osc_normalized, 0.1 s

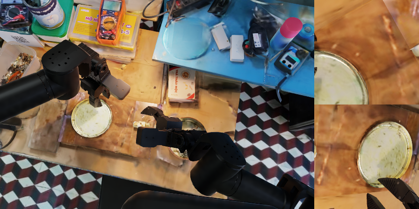R 281 97 109, 20 56 -80, 97 -1 24, 67. L 361 260 75, -12 7 -99, -86 49 14, 32. Camera 157 38 931, 23 3 -97, 11 -99 0

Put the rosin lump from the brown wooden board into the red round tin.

[0.009, 0.026, -0.069, 0.004, -0.006, 0.005, 0.00, 0.000, 0.000, 0.000, 0.000, 0.000, 0.000, 0.42]
